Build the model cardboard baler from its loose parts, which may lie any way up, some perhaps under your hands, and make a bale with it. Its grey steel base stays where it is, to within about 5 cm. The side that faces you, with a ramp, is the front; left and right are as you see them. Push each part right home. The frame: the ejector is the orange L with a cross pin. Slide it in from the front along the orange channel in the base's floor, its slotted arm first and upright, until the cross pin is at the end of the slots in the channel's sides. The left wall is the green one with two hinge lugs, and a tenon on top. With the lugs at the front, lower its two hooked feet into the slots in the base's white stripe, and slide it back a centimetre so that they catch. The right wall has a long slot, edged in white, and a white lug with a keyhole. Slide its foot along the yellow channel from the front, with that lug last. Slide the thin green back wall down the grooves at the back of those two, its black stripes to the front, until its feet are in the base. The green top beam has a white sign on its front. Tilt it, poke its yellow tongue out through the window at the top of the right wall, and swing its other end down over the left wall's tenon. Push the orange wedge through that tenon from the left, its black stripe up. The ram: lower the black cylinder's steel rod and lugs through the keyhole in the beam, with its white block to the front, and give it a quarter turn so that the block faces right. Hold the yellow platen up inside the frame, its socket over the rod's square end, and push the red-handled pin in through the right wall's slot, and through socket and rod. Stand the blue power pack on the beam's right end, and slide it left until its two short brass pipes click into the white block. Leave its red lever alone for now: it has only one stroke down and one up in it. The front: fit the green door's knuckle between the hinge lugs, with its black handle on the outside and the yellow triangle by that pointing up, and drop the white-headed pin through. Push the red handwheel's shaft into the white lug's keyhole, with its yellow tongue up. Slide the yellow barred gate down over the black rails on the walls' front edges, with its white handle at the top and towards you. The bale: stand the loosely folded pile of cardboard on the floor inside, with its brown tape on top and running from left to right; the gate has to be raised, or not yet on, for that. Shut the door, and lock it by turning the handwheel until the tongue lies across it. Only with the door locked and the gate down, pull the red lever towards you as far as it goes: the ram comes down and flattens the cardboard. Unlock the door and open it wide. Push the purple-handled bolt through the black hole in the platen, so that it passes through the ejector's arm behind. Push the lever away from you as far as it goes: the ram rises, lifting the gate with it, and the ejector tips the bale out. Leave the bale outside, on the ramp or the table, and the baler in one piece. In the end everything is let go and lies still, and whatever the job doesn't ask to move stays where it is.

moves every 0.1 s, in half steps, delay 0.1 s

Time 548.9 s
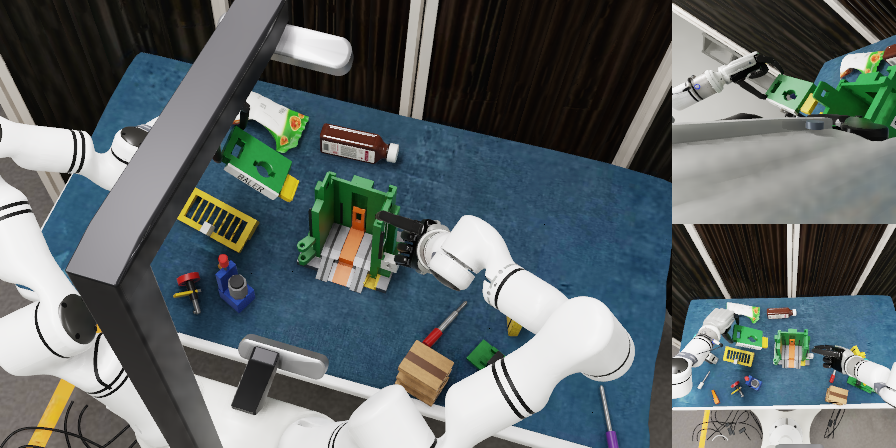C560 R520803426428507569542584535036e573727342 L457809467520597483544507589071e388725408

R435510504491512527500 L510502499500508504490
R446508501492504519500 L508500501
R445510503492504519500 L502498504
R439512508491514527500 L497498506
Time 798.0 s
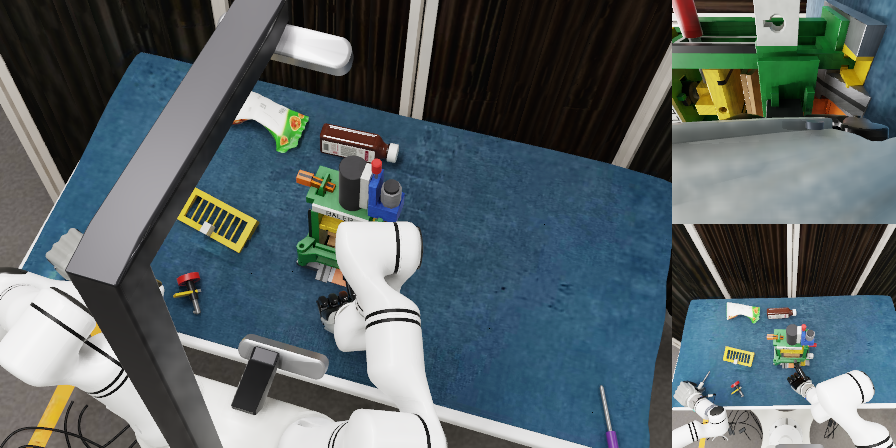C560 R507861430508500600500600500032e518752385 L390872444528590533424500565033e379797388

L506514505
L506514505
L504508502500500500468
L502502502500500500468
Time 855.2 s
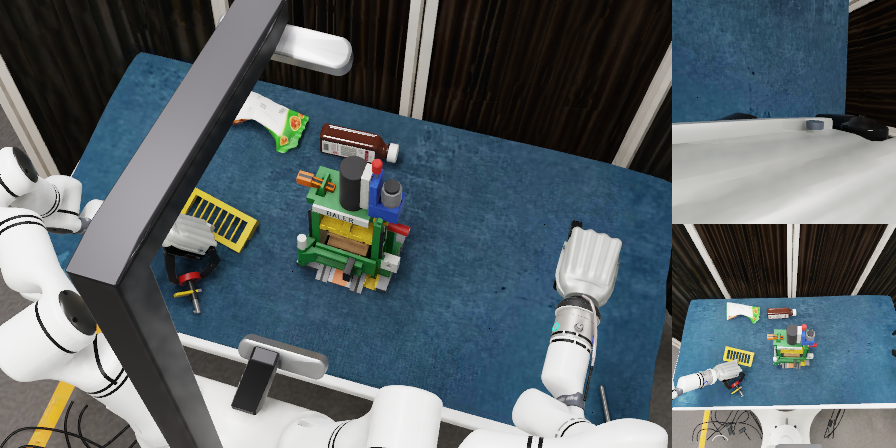C560 R592807410486584552527453584051e582745308 L433870433496584445588529538041e385756414

L504498502
L504496502
L504496502
L506498501
L506498501
L504496502
L504496502
L506498501
L506498501
L504496502
L504496502
L506498501
L506498501
L504496502
L504496502
L506498501
L504498500
L504496502
L504496500
L506498501
L506498501
L504468502
L504440502
L502440502498488496490
L496456496493472493490
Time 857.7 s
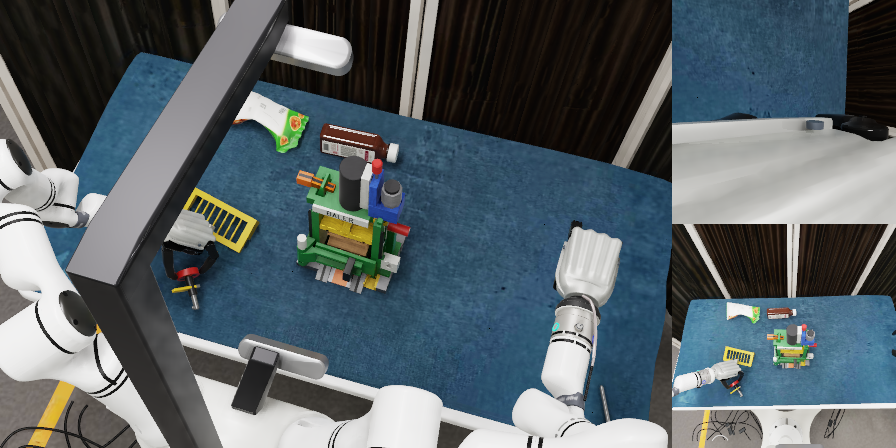C560 R592807410486584552527453584051e582745308 L433863432497583445587529539041e384751413

L493472489491464491490
L495478489491462489490
L499482486491462487490
L501484486491462485490
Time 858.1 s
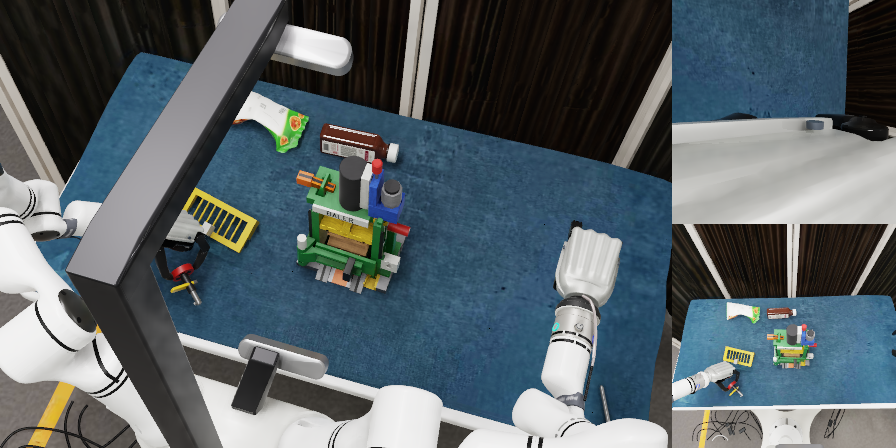C560 R592807410486584552527453584051e582745308 L431859430515580441577527557041e376747408

L505482486489460485490
L505482488487460487490
L509482489485462487490
L511482489487464487490
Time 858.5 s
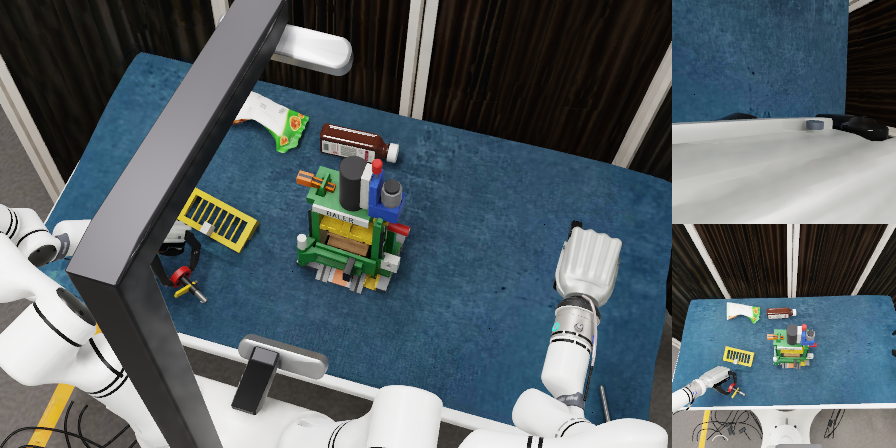C560 R592807410486584552527453584051e582745308 L431856427537573442562527574041e368748401

L517478490485464487490
L523476492481462484490
L528472499481464486490
L530472499481466488490
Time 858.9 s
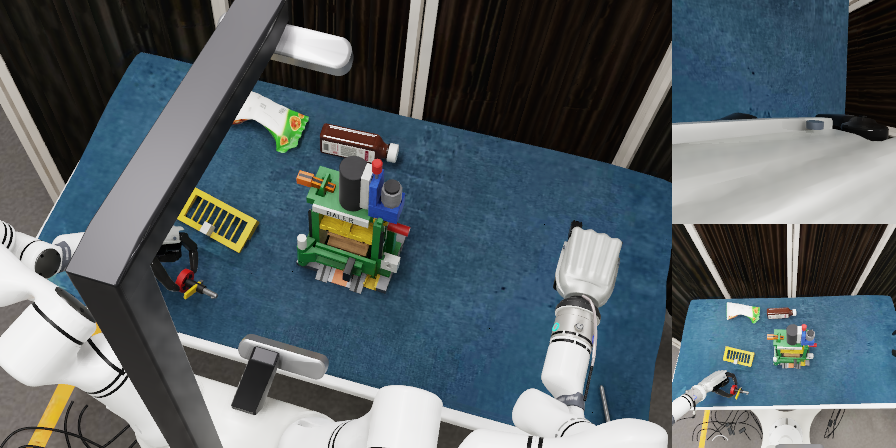C560 R592807410486584552527453584051e582745308 L434853424557562446544533584041e366748399

L536470499479468490490
L540470500477470492490
L548468502474472494490
L552470503474474496490
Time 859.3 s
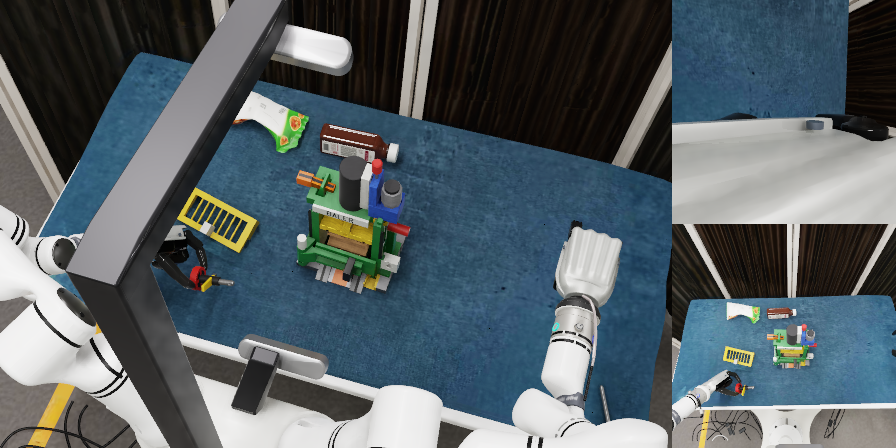C560 R592807410486584552527453584051e582745308 L441848423573549451527546585041e371743403

L560470504474474498490
L564472502474474500490
L570476500474474500490
L574480499474474500490
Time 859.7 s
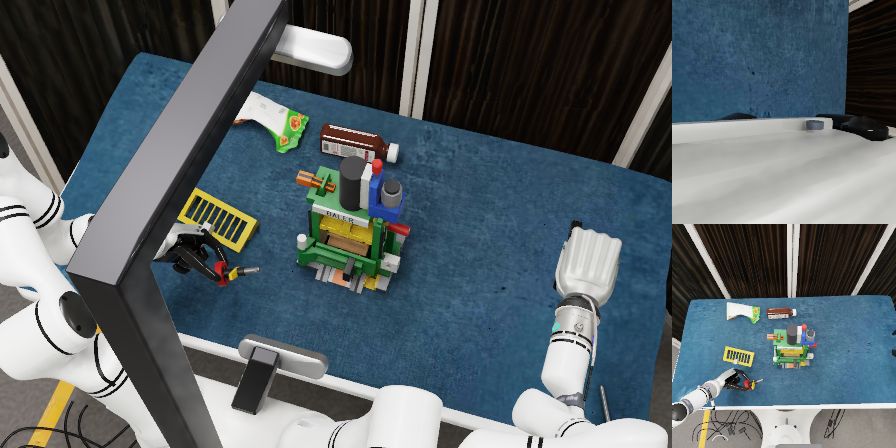C560 R592807410486584552527453584051e582745308 L453843423582538458511562578041e385735411

L579486493474474500490
L579492491476474500490
L553496495486484501490
L551500491488484501490
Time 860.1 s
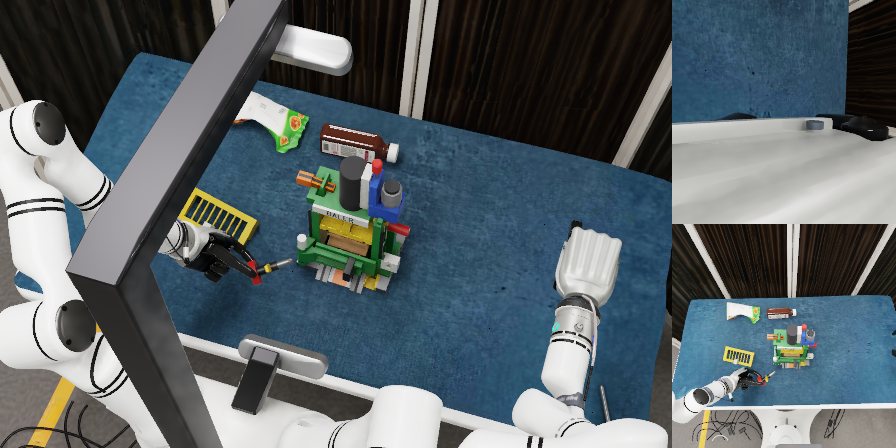C560 R592807410486584552527453584051e582745308 L467841422589531468497575566041e404730415

L561504492484476501490
L555502489488484499490
L555506489488482499490
L563512490486472499490
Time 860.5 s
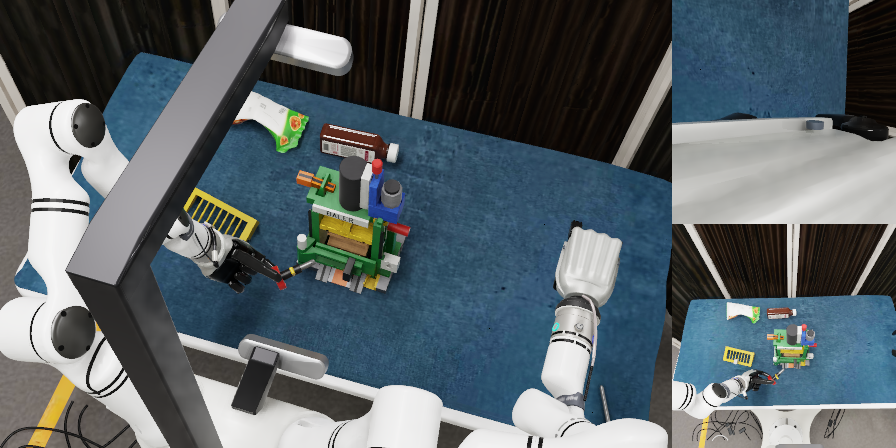C560 R592807410486584552527453584051e582745308 L477842420593529479488581557041e417729415

L557508487490482497490
L556512485490482497490
L561518488488472497490
L556512483490480497490
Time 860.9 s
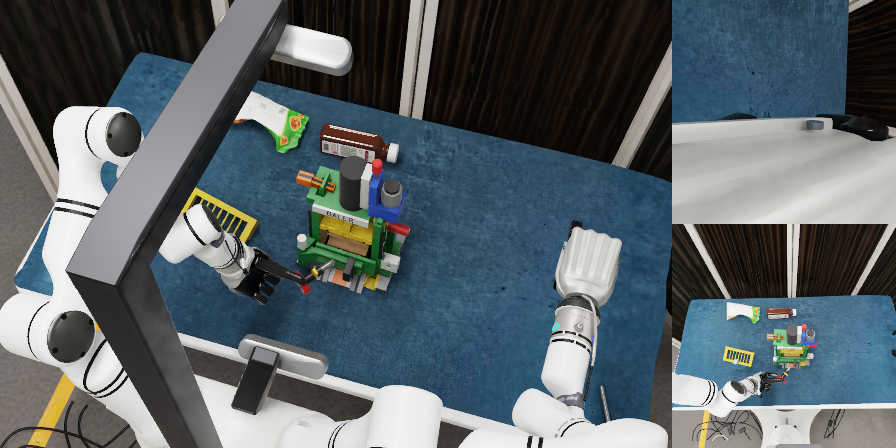C560 R592807410486584552527453584051e582745308 L487845418596526493480586546041e428731415

L554516483490480495490
L562522486488470495490
L550518481492480495490e545524490
L550518482492480495490
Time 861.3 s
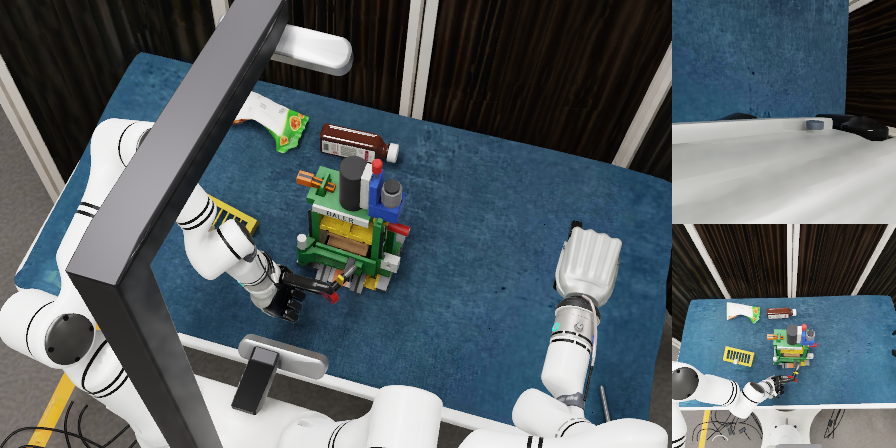C560 R592807410486584552527453584051e582745308 L498848415597523509475590535041e438737413

L555526487490472495490
L545518486492480495490
L542520484493480493490
L543522494493472493490
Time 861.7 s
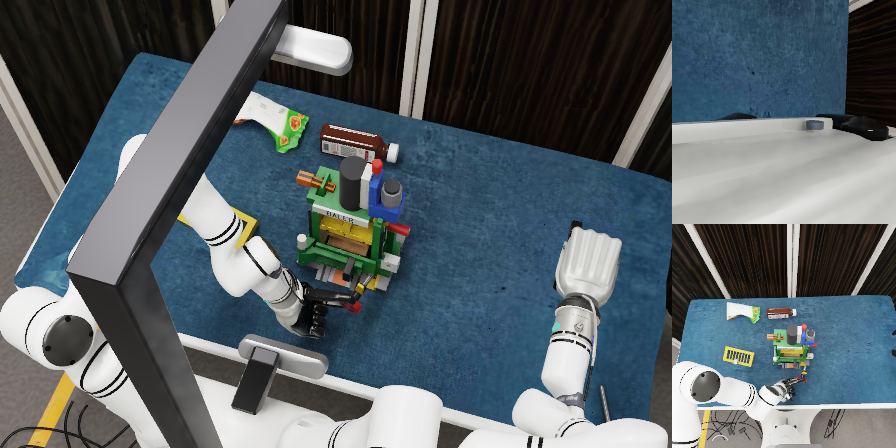C560 R592807410486584552527453584051e582745308 L507853412595521523473593525041e446743411

L541520486492480495490
L533516493494482495490
L528514499494480495490e511534495
L524510496494486495490e506528497
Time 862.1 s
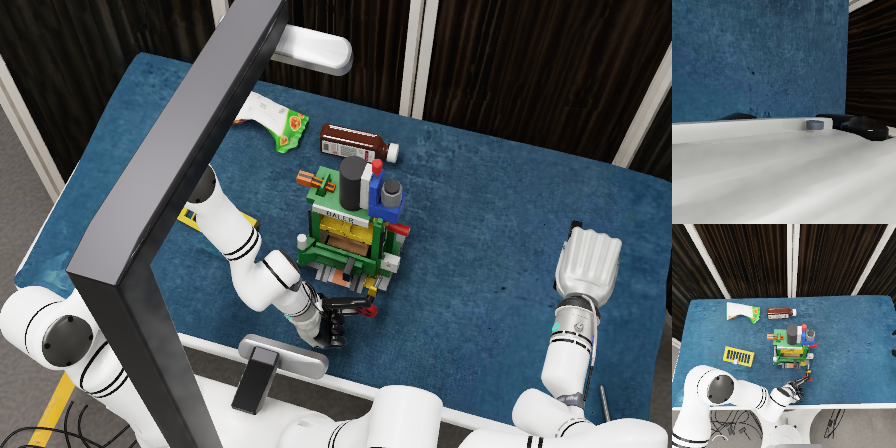C560 R592807410486584552527453584051e582745308 L514857411591519537473595516041e450749409

L520508504494486495490
L515508509496486498490
L514504505496490498490
L509500507
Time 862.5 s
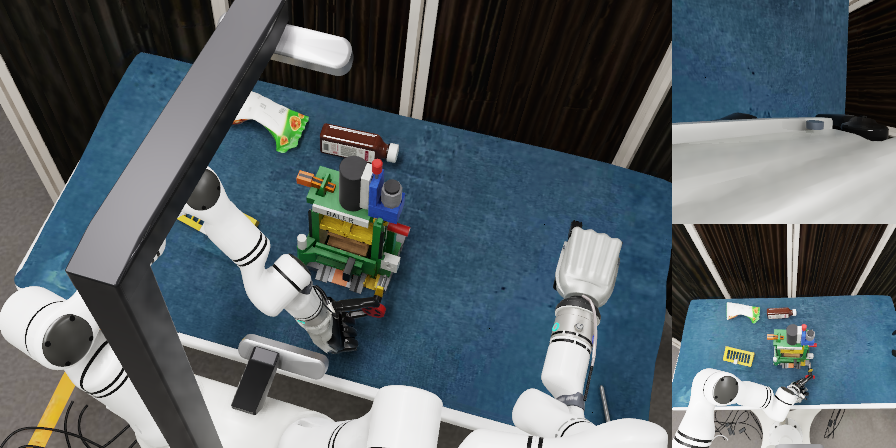C560 R592807410486584552527453584051e582745308 L517859412587519545474596510041e451753408

L509498511
L509498515
L509498515
L505498509
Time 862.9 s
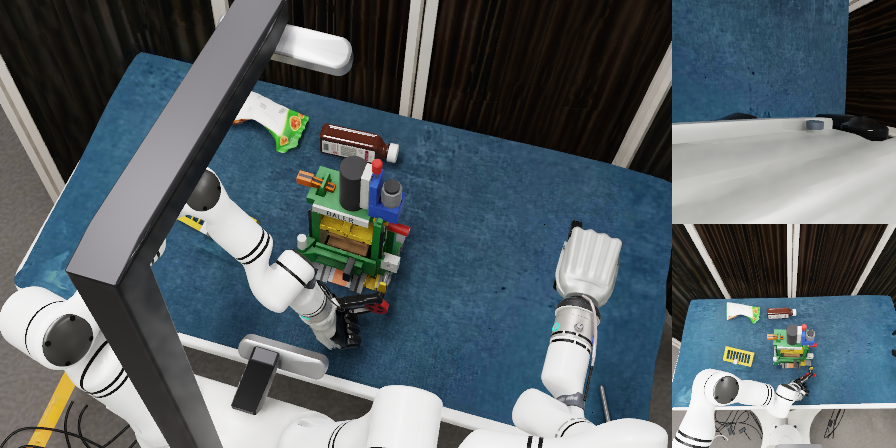C560 R592807410486584552527453584051e582745308 L518859414587519545474596510041e451754408

L504498502
hold
hold
hold
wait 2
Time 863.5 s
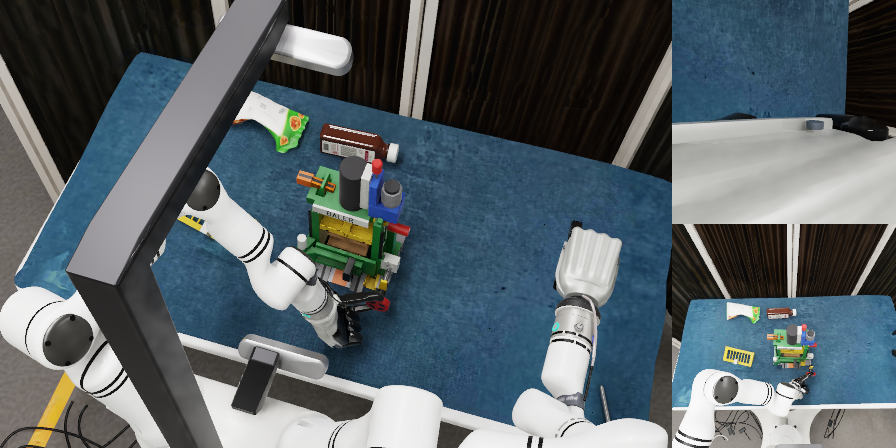C560 R592807410486584552527453584051e582745308 L519859415587518546475596509041e451754408

hold
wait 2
L495502506498502498490
L493504509496502496490
L493502511
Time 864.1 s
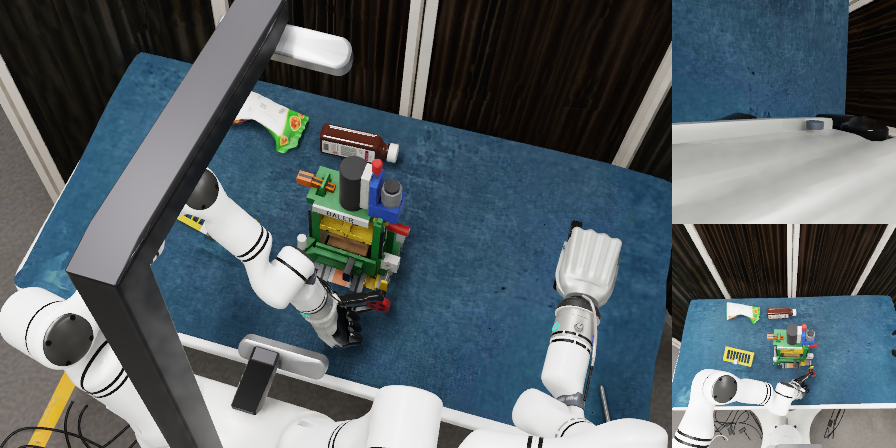C560 R592807410486584552527453584052e582745308 L519859415588518545476597508041e450754409

L497500508
L501498506
L503500510
L503498510
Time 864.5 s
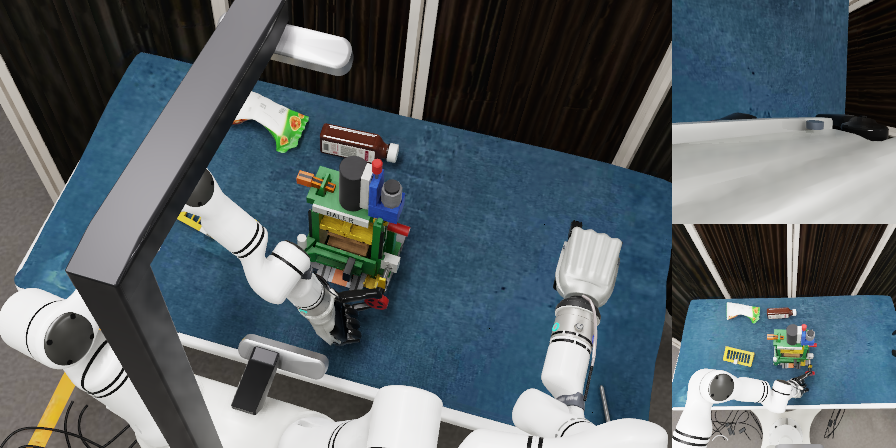C560 R592807410486584552527453584052e582745308 L518859417588518544476597508041e448755410

L503498510
L503500508
L503500510
L501500510
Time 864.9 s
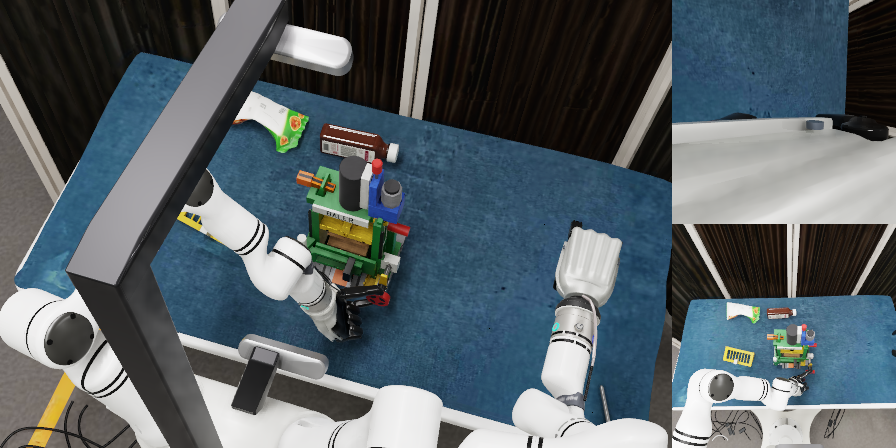C560 R592807410486584552527453584052e582745308 L519859418588518544477597508041e448755410

L501500510
L501500510
L501500508
L500500504
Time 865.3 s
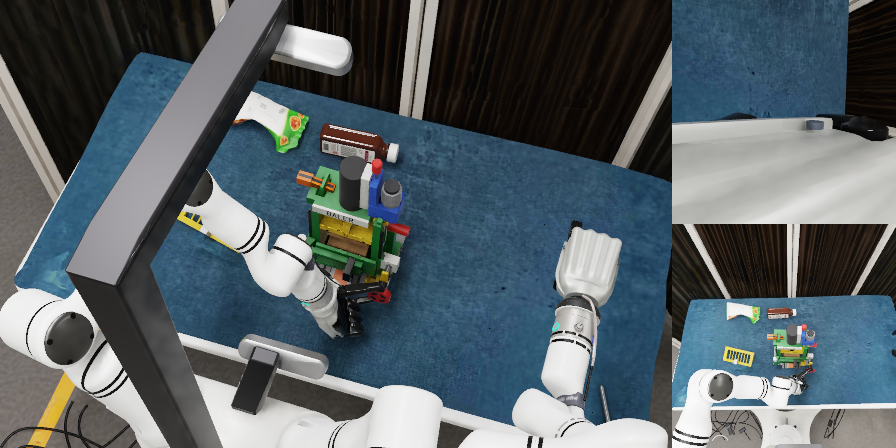C560 R592807410486584552527453584052e582745308 L519859419588517544477597508041e448755410

hold
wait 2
L500500504
L501500506
L503500510
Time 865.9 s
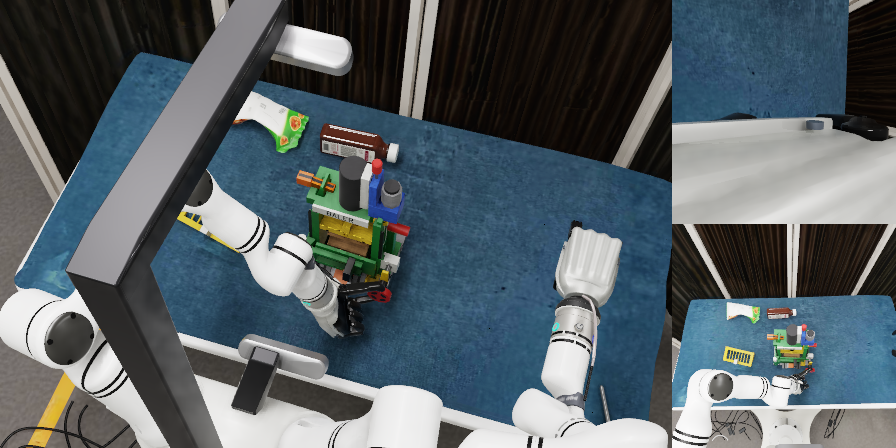C560 R592807410486584552527453584052e582745308 L520859420588517544477597508041e448755410

L503500510
L503500510
L503500510
L503500508
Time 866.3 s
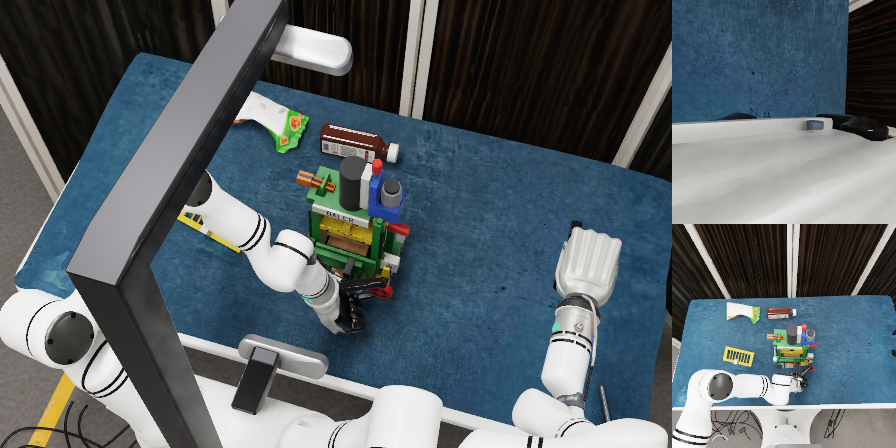C560 R592807410486584552527453584052e582745308 L520859422588517544477597508041e448756411

L501500508
L501500506
L503500508
L503500508
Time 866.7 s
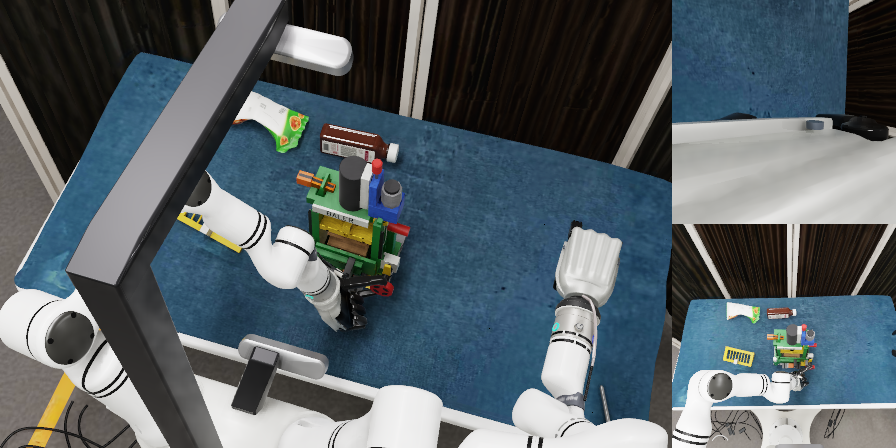C560 R592807410486584552527453584052e582745308 L521859423588517544477597508041e447756411

L501500506
L501500508
L500500500
hold
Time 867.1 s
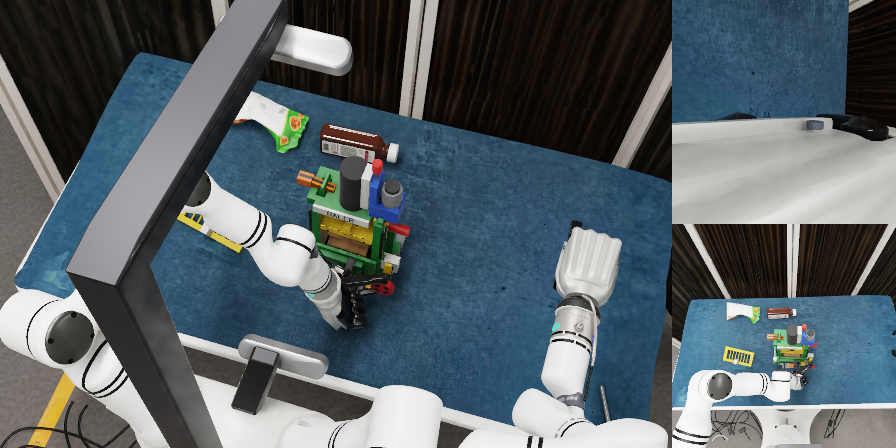C560 R592807410486584552527453584052e582745308 L521859423588518544477597508041e447757411

L498500500
hold
hold
hold
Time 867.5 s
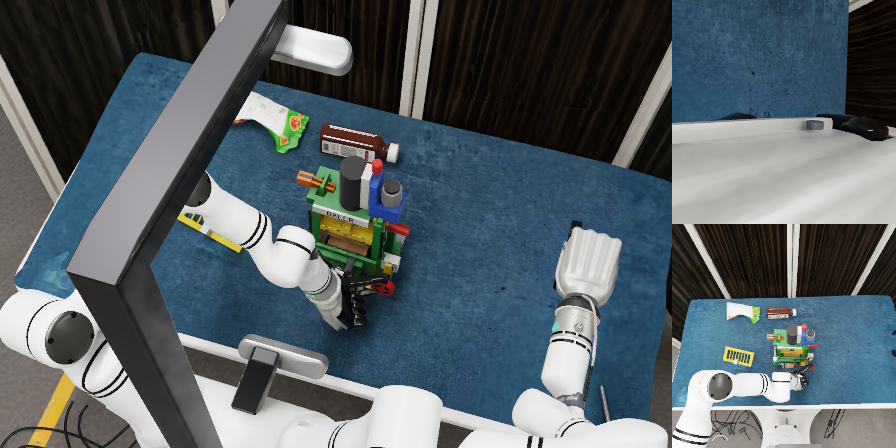C560 R592807410486584552527453584052e582745308 L521859423588517545477597508041e447757411

hold
R500494496501494494507 L500500500500502500516
R501488492499486486507 L500500500500502500516
R496484478500480478505 L490492495500500500512
R491482469498474474500 L481486490500500500505
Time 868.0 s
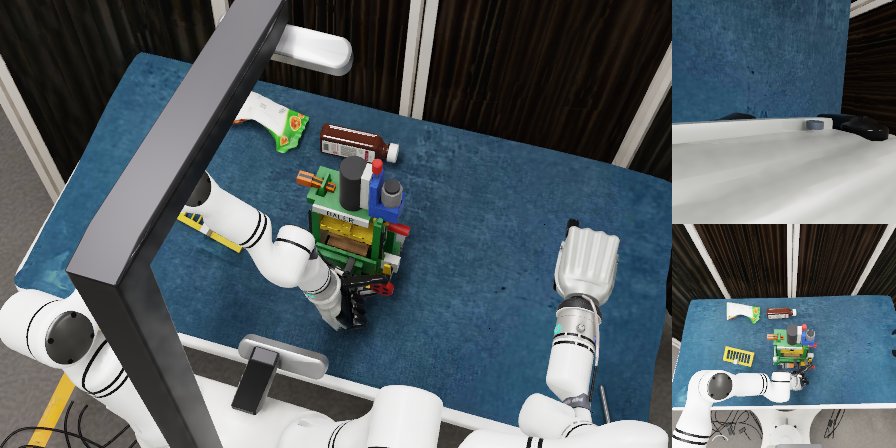C560 R591805409486584552518451585054e582743307 L521859423588518544477597508046e447756411

R481490462499472472500 L470478479
R478496458501472470500 L462472474
R468510455503470472500 L462478480508514505500
R466516453505470472500 L465488493515524511500
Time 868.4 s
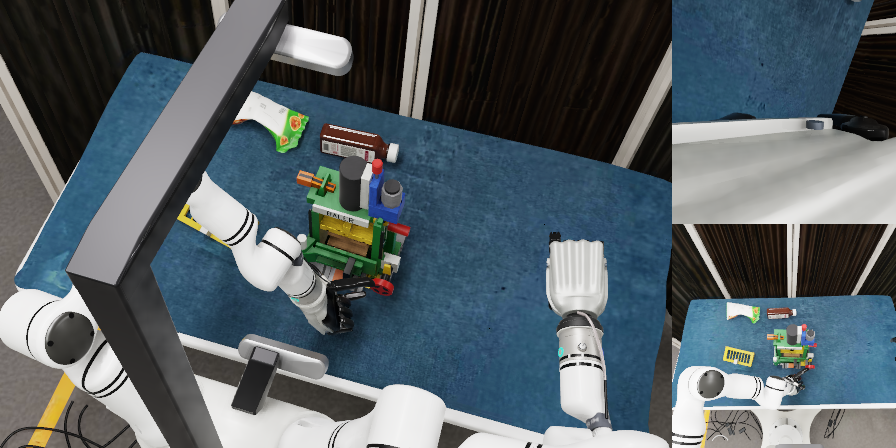C560 R586803402492586550491449586054e580741303 L514855419588518544476597509046e445750412

R462528452504472474500 L457496506517530514500
R458532454504472474500 L451500514515534515500
R456538456507472472500 L441500525511532515500
R454542460509472473500 L437500530509530513500e456482518
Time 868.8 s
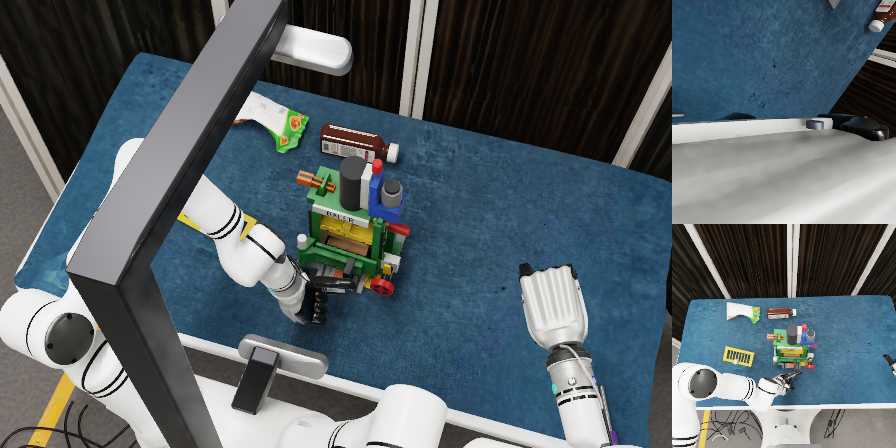C560 R578808394499585553464451579054e580745301 L505854420594523525470592525046e442745413

R470528475503484486500 L460500522505516507500e467492513
R470528479503486488500 L460498524505514507500
R464534477508482479500 L450496523507526511500
R466534479505484484500 L449498529507518509500
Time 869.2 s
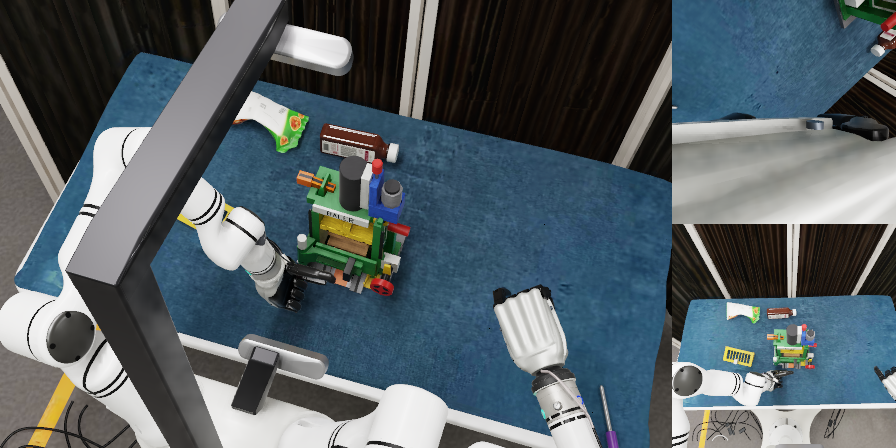C560 R571814388504583556446454571054e581751300 L495854425595529509469588535046e436742415

R465532485505486486500 L451494528507516507500
R461536488506484480500 L447492525507524507500
R457538488504484482500 L443492535509518509500
R460534494506484482500 L445490533509516507500
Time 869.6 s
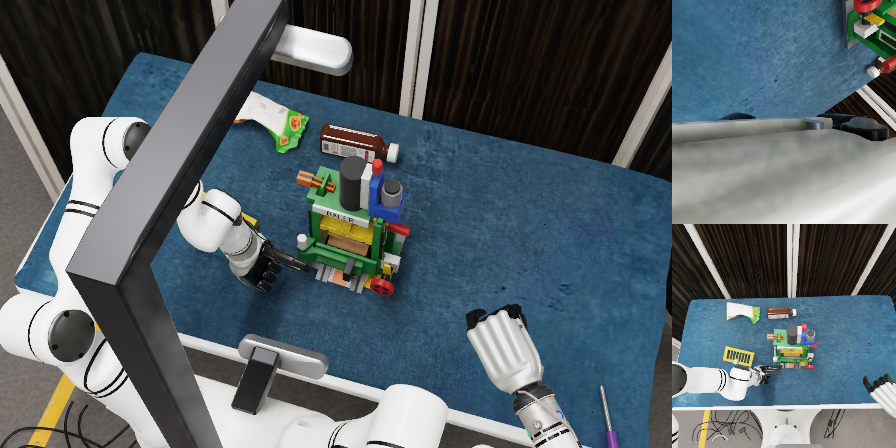C560 R564821385508579560433459562054e581758300 L484853431594535497470584545047e429737416

R456538496506484480500 L443486531509522507500e453484506
R454538498506484480500 L439486535511520509500e449484503
R453538504506486482500 L438484537511516507500
R453538508506486480500 L441482533513518507500
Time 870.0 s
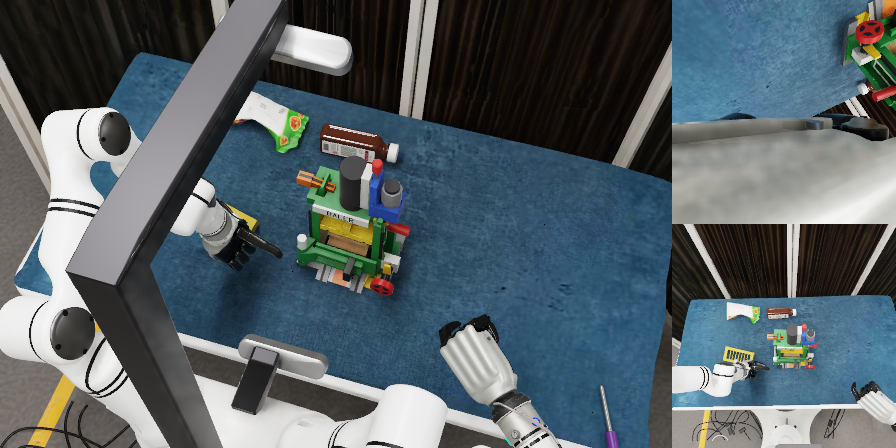C560 R555828384512575565422467553054e581764301 L473851437590541487472579555047e421734417

R451538510506486480500 L434482536513518507500
R467524505503490488500 L458488522510512505500
R465524511503492488500 L458486524510510503500
R458530518506490480500 L452482524512516505500
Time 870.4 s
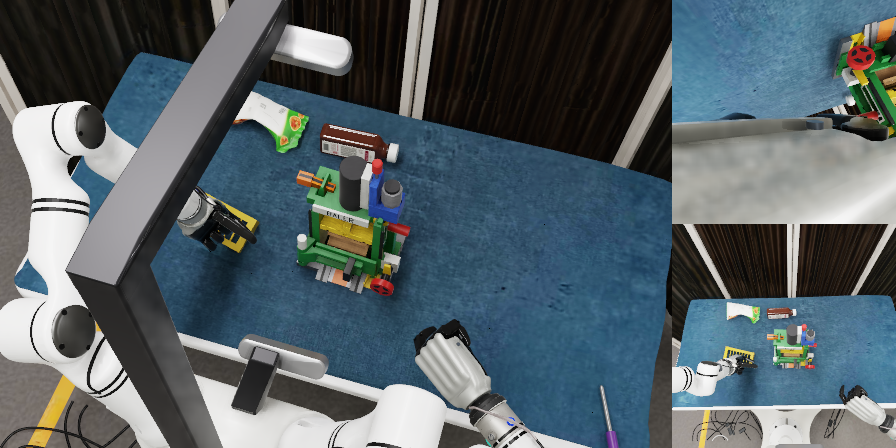C560 R548834386516571569415475546054e581770303 L462848443586547481475572564047e414730416

R446536523506486480500 L439476535515516507500
R464522517503492488500 L458486520510510505500
R464522523503492488500 L458484520512510503500
R455526532506490480500 L450480523514514505500
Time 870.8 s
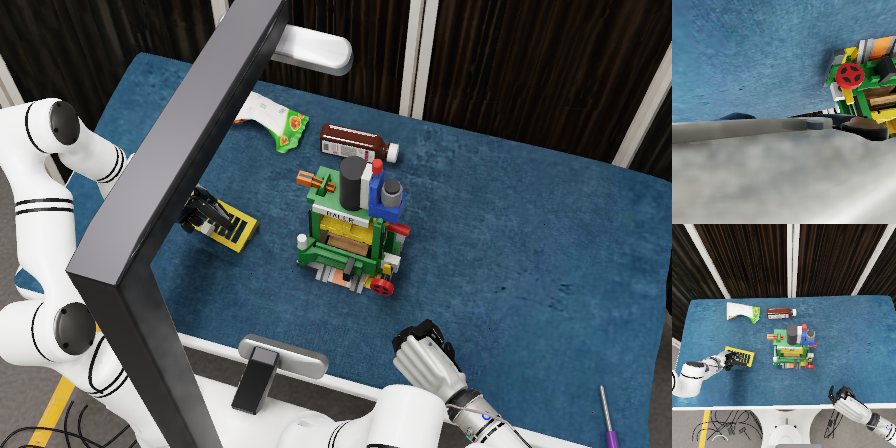C560 R540840390520566572409484539054e581774306 L452844448582552477479565573047e406728415

R444530539506488478500 L437474534517512508500
R461518527503492488500 L462482523512508503500
R465518531503494486500 L462482519512508503500
R460522543506492480500 L454476522516512505500
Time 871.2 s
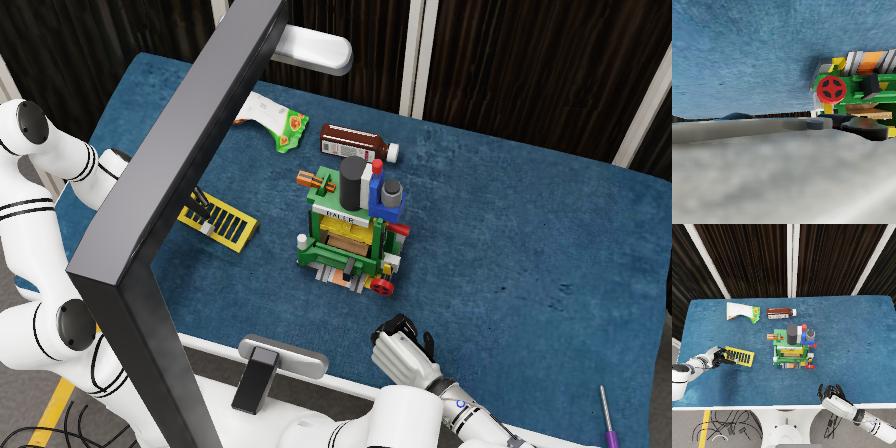C560 R532845396523561575406495533054e580779311 L442841453579557476482557580047e397726412

R449526552504490480500 L437472530519512508500
R464516537503494486500 L458480520514508505500
R472514538503494486500 L458480518514506503500
R474520548504492482500 L452474520518510506500
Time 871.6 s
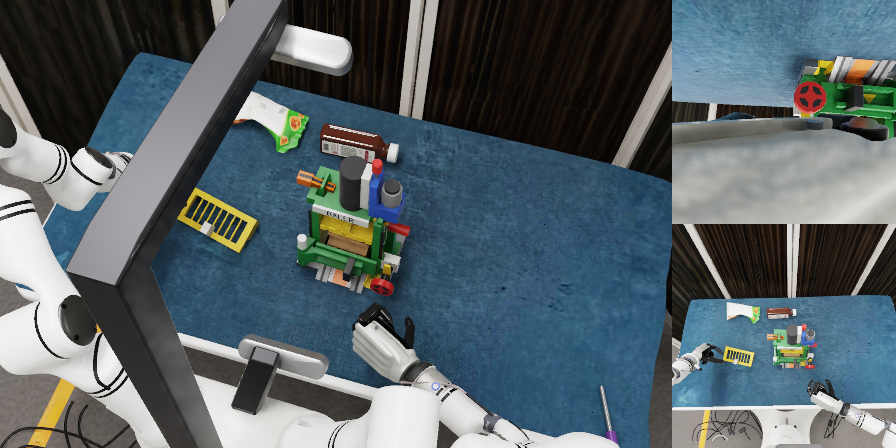C560 R524850404527556578404506528054e579784317 L432836457574563477486548587047e388725408

R469522557504490480500 L435470528523510508500
R479514536503494486500 L458478518516506505500
R493512530503498492500 L458478516514504503500
R503516532500498496500 L452472518520508506500
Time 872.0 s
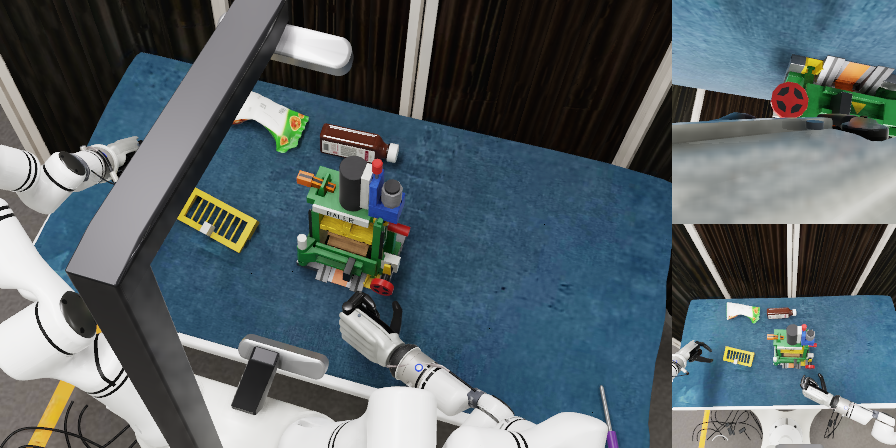C560 R520853412529551581404516524054e578787324 L422832461570568481489536593047e379725402

R504518539500498496500 L434468522523508508500
R502508524 L461480514514504505500
R502506518 L461480512515504507500
R506510521 L451472514521506508500
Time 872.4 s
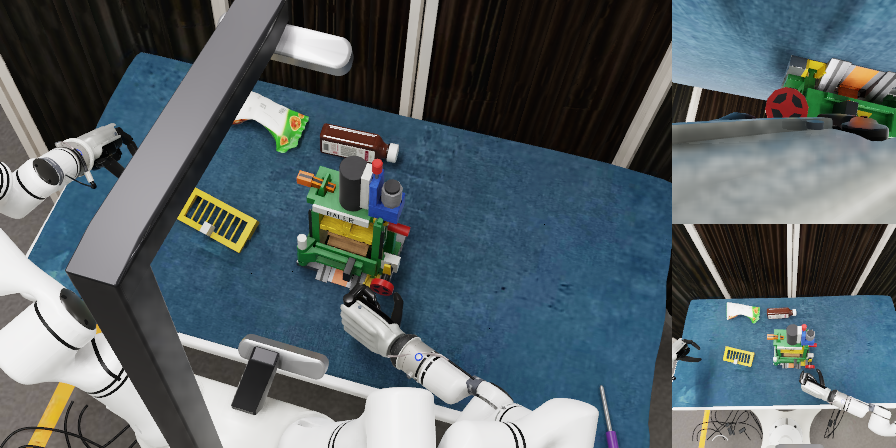C560 R521856417529551581404518523054e577788329 L412827464567574487492524597047e371725395

R506512523 L436468516525504510500
R502510518 L437468512525504510500
R503508516 L437466508527504511500
R503508512 L441470505523502512500
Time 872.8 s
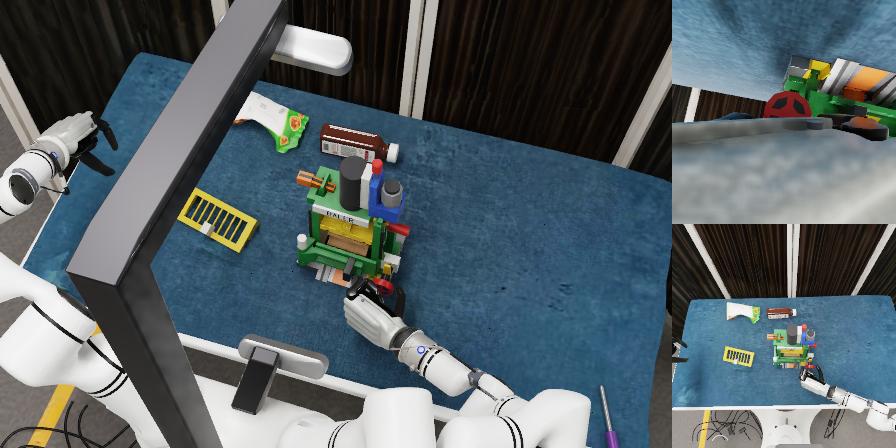C560 R522858421529550581404518523054e575789332 L401821467561579498495507600047e364727387

R501504506500498500462 L442472499525502514500
R498502502500498500462 L440468494529502515500
R498500500500500500483e499504494 L450476495521500512500
R498500500500500500483 L453478486521498514500e490504477
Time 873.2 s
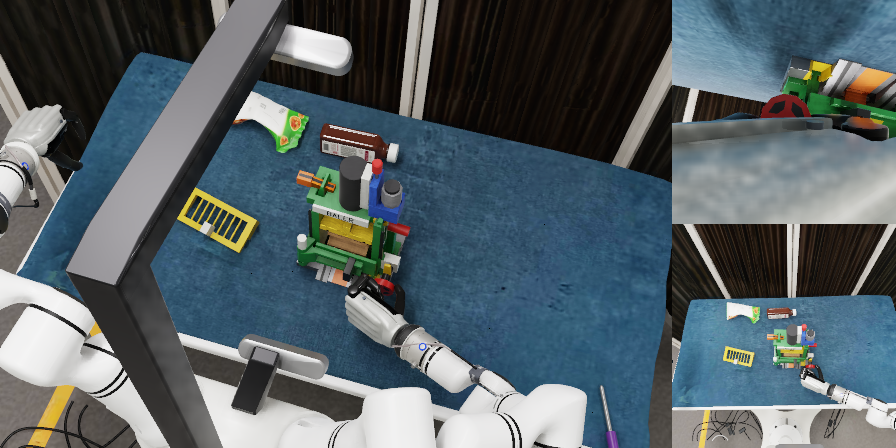C560 R522859422529550581404518523042e575790334 L389815467553584511496489599047e359729379

R498500500500500500483 L450474479526498519500
L457486482519498514500
L468490477517498514500
L471490471519498516500
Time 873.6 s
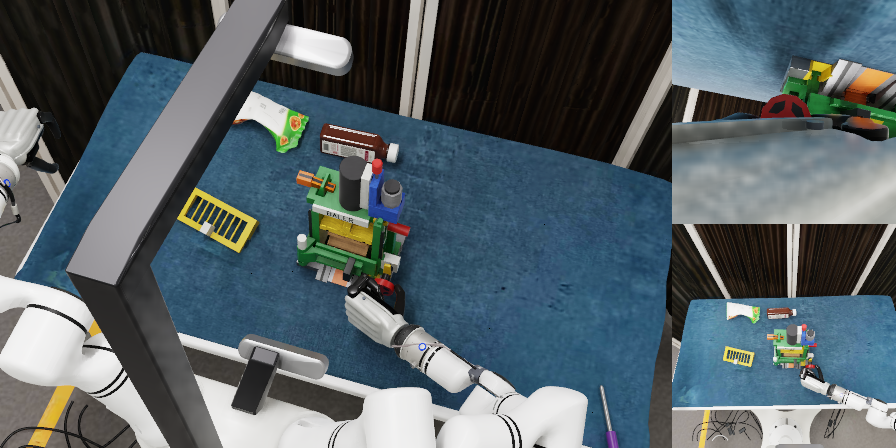C560 R522859422529550581404518523042e575790333 L381811463544587524497474597047e357730374

L469492467517498514500
L484496480509498509500
L490498483507500511500
L494498479507500511500
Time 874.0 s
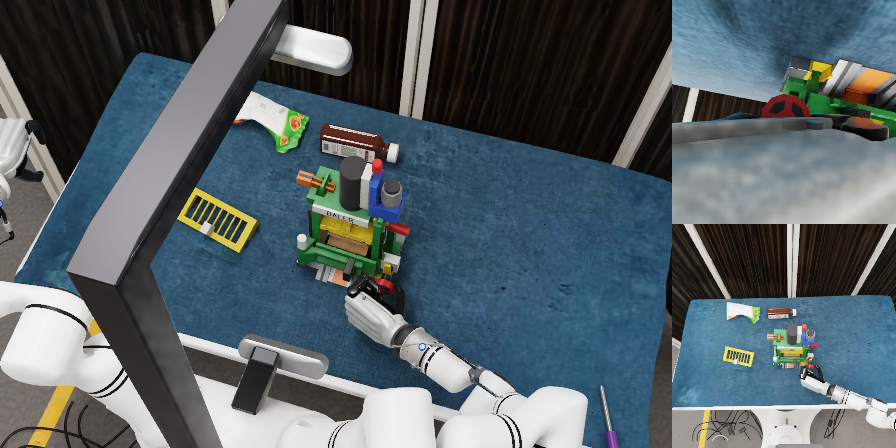C560 R522859422529550581404518523042e575790333 L376809459535588533500465594047e354733370

L492502477507500511500
L495500484507500509500
L495500486505500509500
L497500490504500504500
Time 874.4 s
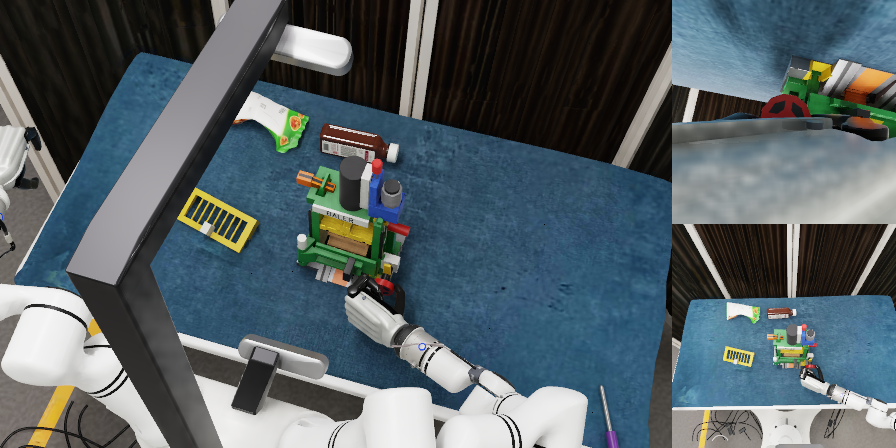C560 R522859422529550581404518523042e575790333 L375809455529588537503461592047e353735368

L499502488505504509500
L499502486507506513500
L497502488505504511500
L497502494503500506500
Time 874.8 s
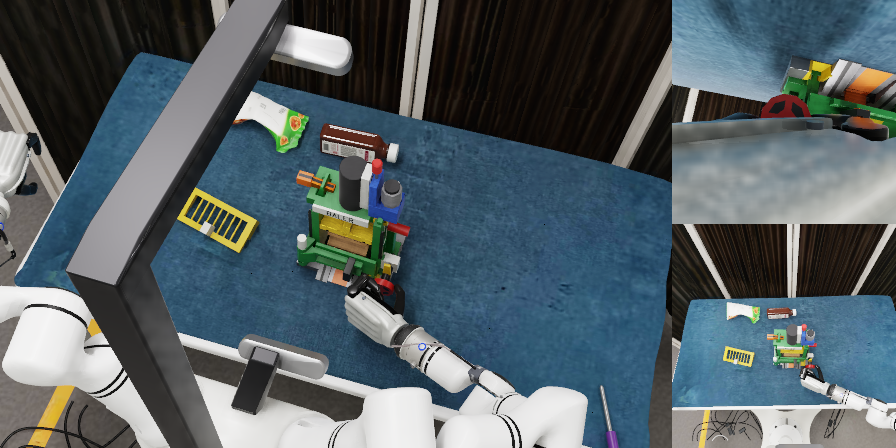C560 R522859422529550581404518523042e575790333 L375809453524589539508458590047e352737367

hold
hold
hold
hold
